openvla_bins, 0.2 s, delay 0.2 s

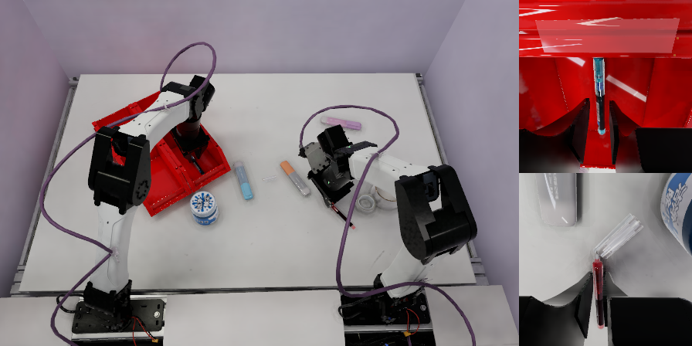R 185 73 1047, -17 32 93, 78 -53 32, 9. L -187 -50 1094, -22 33 92, 82 -45 35, 21. Camera 953, 1 -51 -86

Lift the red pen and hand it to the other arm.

124 116 113 123 125 134 0 128 128 128 128 128 128 65
